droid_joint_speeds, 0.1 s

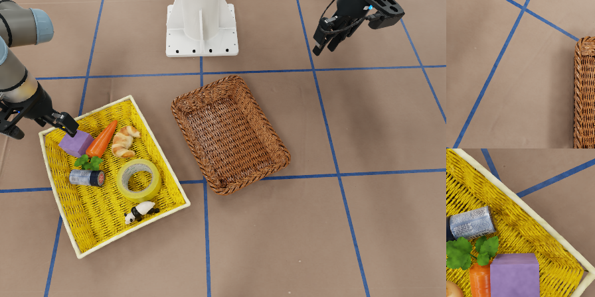R joints 49 -78 109 -89 121 74, 469 -393 116, -1 -2 -100, -41 -91 2, 87. L joints -39 -88 -135 -101 -116 -94, 335 322 239, 10 -21 -97, 42 -87 24, 56. Camera 872 2 803, -42 5 -90, 7 100 3

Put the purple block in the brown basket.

[-0.02, -0.01, 0.02, 0.02, -0.04, 0.04, 0.00, 0.00, 0.00, 0.00, 0.00, 0.00, 0.00, 0.37]
